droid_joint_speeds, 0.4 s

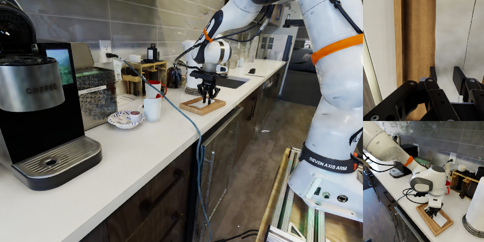R joints -9 29 -24 -109 17 136 52, 535 -332 30, -1 0 -100, 100 -10 -1, 30. Camera 86 638 375, 48 -77 -41, -83 -55 6

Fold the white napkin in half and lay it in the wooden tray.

[0.03, -0.10, -0.03, 0.00, -0.06, -0.09, 0.04, 0.64]
